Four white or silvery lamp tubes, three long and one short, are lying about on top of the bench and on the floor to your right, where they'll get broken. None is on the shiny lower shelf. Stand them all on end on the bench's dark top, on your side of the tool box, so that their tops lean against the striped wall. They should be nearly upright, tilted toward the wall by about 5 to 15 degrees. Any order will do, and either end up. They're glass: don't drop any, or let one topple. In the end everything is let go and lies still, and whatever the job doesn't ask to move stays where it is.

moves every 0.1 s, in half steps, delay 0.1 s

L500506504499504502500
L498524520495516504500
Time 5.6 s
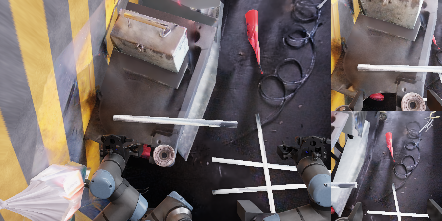C578 R578809272500588548600501499088 L424808272501588548600501497087

L499552543490534510500
L503590568481556517500
L513630595476578523500
L532670614470600529500
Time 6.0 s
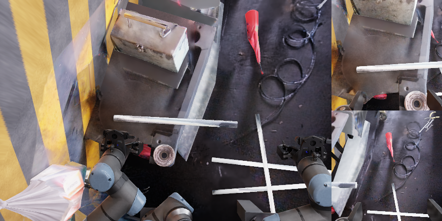C578 R578809272500588548600501499088 L424815278503590543598505481087

L557708626468618532500
L553672601474596526500
L576696598474604526500
L598716590471612527500
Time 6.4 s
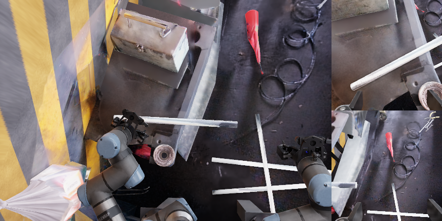C578 R578809272500588548600501499088 L429837292508596529580511441087

L583676568477590521500
L604698561476600523500
L619710546476604523500
L632724535475610525500
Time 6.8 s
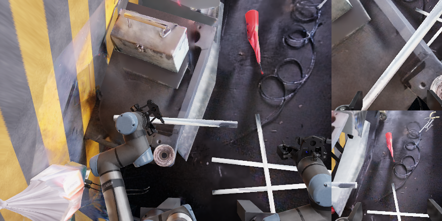C578 R578809272500588548600501499088 L440860301507599515548510413087

L607678522480586519500
L603668510481580517500
L588644499483568513500
L571614496487556511500
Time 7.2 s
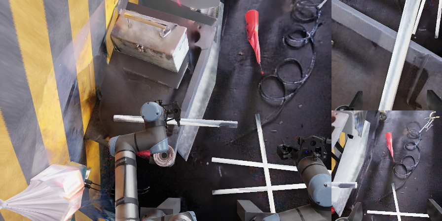C578 R578809272500588548600501499088 L454883304503600504511504401087

L550580496492538507500
L530550496495524504500
L515526497496512502500
L508514498497506501500
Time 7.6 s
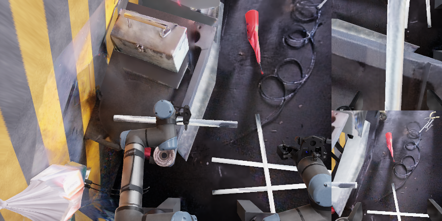C578 R578809272500588548600501499088 L459892303500600501496501400087

L504508498
L503504499
hold
hold
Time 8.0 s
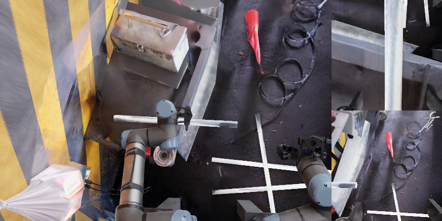C578 R578809272500588548600501499088 L460893303500600500494500400087

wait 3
L499524502
L500572500
L501596498
L500588496
L500562496
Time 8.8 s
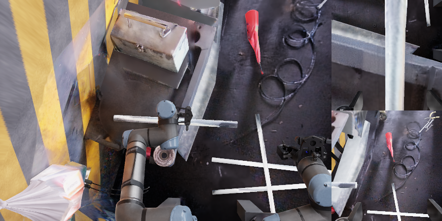C578 R578809272500588548600501499088 L460901303500600500494500400087

L502536497
L501518498
L501510498
L501506498
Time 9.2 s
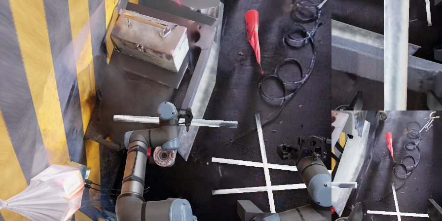C578 R578809272500588548600501499088 L460905303500600500494500400087

hold
hold
hold
hold
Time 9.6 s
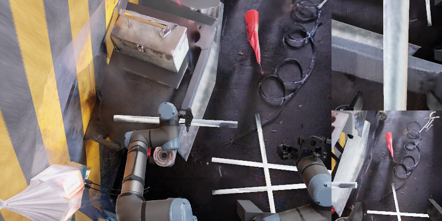C578 R578809272500588548600501499088 L460905303500600500494500400087

hold
L499498502500500500460
L499498502500500500460
L499498502500500500460
hold
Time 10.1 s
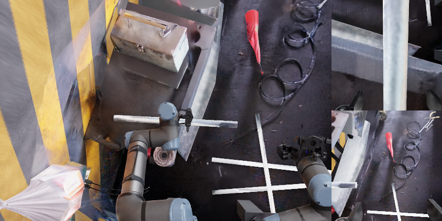C578 R578809272500588548600501499088 L460905303500600500494500400072

L499498502500500500460
L500498500500500500460
L500500500500500500460
L500500500500500500460
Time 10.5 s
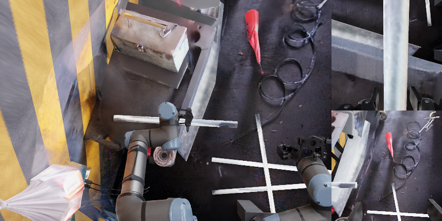C578 R578809272500588548600501499088 L460905303500600499494499400040

L500500500502500501466
L500500500502500501468
L500500500502500501468
L500500500500500500468
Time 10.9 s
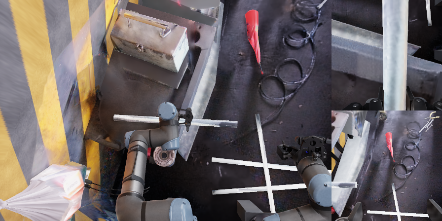C578 R578809272500588548600501499088 L460905303500600500494500400031

hold
hold
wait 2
L500484500
L500470500
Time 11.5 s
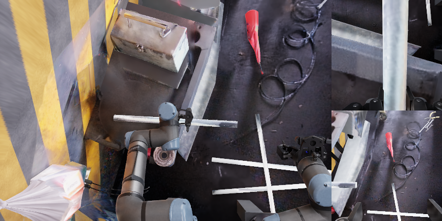C578 R578809272500588548600501499088 L460905303500600500494500400031

L495444504502502504490
L492422509507504508490
L480396519513506517490
L471376527520510525490
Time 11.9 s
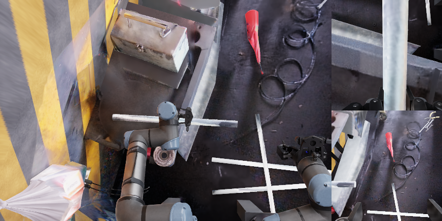C578 R578809272500588548600501499088 L460900303499600500494500400031

L461360537527512534490
L451350546530514540490
L445346552533514546490
L441344556535514547490
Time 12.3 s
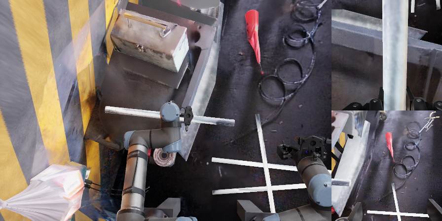C578 R578809272500588548600501499088 L455882308484598512488510401031

L434344559536516550490
L431344562538516551490
L424344565538516551490
L419344567538514551490
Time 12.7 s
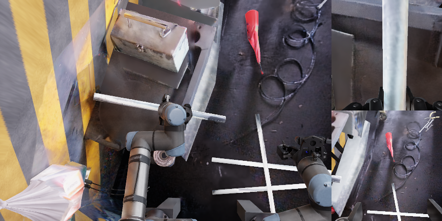C578 R578809272500588548600501499088 L447864315466590528478521405031

L437380551528510539490
L430384555527510538490
L422384557524510539490
L412386563526512540490
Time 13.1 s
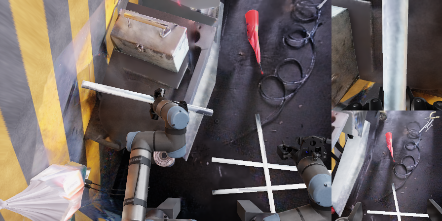C578 R578809272500588548600501499088 L438848322453578541469528409031

L403386567525512542490
L407402562521510540490
L412414558518508538490
L427432548515506531490
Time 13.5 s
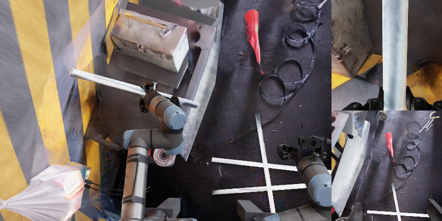C578 R578809272500588548600501499088 L429837329444567549460531414031

L439446539512506527490
L457464527508504518490
L474478517505502512490
L485488510503500506490
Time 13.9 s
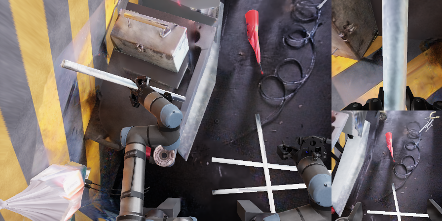C578 R578809272500588548600501499088 L421830334438557554455531416031

L493496505
L496498502
hold
hold
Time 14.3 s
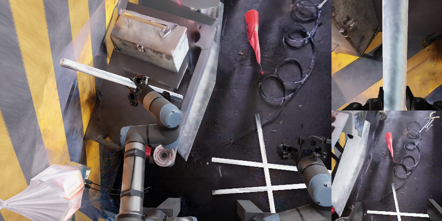C578 R578809272500588548600501499088 L420828335437555555454531417031

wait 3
L494500506499502502490
L478496522501502507490
L457492544502504517490
L429488568505506528490
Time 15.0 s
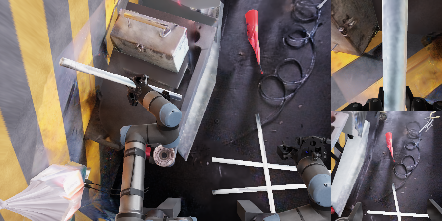C578 R578809272500588548600501499088 L418828336437554555453530417031

L402486585505506540490
L379488592505506549490
L362492590504502555490
L355500579503500557490
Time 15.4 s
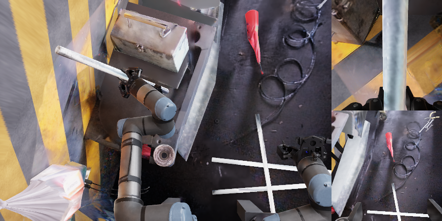C578 R578809272500588548600501499088 L406827347430541558446523419031

L357506562502496558490
L367514544500492553490
L386516527499492546490
L413516515499492534490
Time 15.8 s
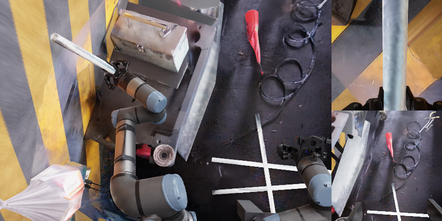C578 R578809272500588548600501499088 L389827354421524557444511418031

L443512507499494522490
L468508505499496513490
L483504502499498506490
L493502501
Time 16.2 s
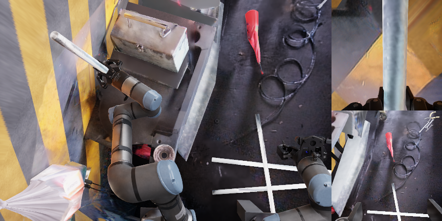C578 R578809272500588548600501499088 L383829355418516555445505417031

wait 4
L500502500
L500504500
L500506500
L500508500
L500510500
L500510500
